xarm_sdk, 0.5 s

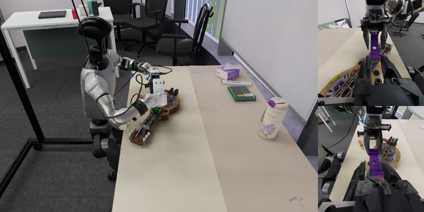R 257 -22 130, -10 85 -52, 99 9 -4, 35. L 255 16 126, 9 -97 -23, -99 -10 4, 22. Camera 257 -963 768, 1 81 -59, 100 -2 0
right.set_servo_cartesian([257.0, -22.3, 130.5, -175.4, -58.8, 91.4])
right.set_gripper_position(370)
left.set_servo_cartesian([255.4, 16.3, 126.2, 169.9, -76.8, -74.5])
left.set_gripper_position(230)

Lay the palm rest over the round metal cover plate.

right.set_servo_cartesian([257.1, -21.4, 130.7, -175.7, -58.3, 92.1])
right.set_gripper_position(81)
left.set_servo_cartesian([255.5, 16.4, 126.5, 169.9, -76.9, -74.5])
left.set_gripper_position(71)
